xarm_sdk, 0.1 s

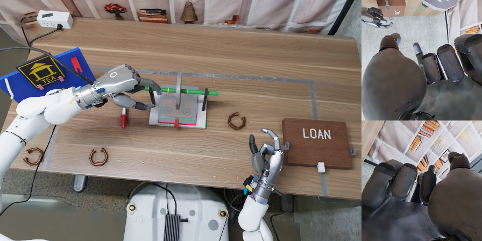R 439 -255 168, 85 52 9, -52 85 -9, 32, tips -62 -143 232, -59 -184 231, -28 -136 138, -7 -141 132, 7 -153 121. L 494 81 283, -4 -72 -69, 79 -44 42, 30, tips -65 147 221, -65 187 220, -32 148 126, -15 158 120, 5 161 111. Camera 110 -17 1036, 39 2 -92, 5 -100 0
right.set_servo_cartesian([439.4, -255.2, 167.5, -44.4, 83.0, -12.9])
right.set_gripper_position(283)
right.move_thumb(-61.8, -142.7, 231.6)
right.move_index(-58.9, -184.0, 230.8)
right.move_middle(-28.2, -136.3, 137.7)
right.move_ring(-6.8, -140.8, 132.4)
right.move_little(6.8, -152.6, 120.7)
left.set_servo_cartesian([493.9, 81.5, 282.6, 148.6, 36.0, 41.0])
left.set_gripper_position(272)
left.move_thumb(-65.2, 146.8, 220.7)
left.move_index(-64.8, 187.2, 220.4)
left.move_middle(-31.8, 148.4, 125.7)
left.move_ring(-15.4, 157.5, 120.1)
left.move_little(4.8, 161.5, 111.0)

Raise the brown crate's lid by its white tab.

right.set_servo_cartesian([445.3, -282.4, 160.7, -116.0, 75.6, -89.8])
right.set_gripper_position(308)
right.move_thumb(-61.4, -143.5, 231.4)
right.move_index(-58.6, -183.3, 230.7)
left.set_servo_cartesian([478.1, 91.8, 278.2, 151.3, 49.5, 47.4])
left.set_gripper_position(304)
left.move_thumb(-64.8, 147.5, 220.5)
left.move_index(-64.5, 186.4, 220.3)
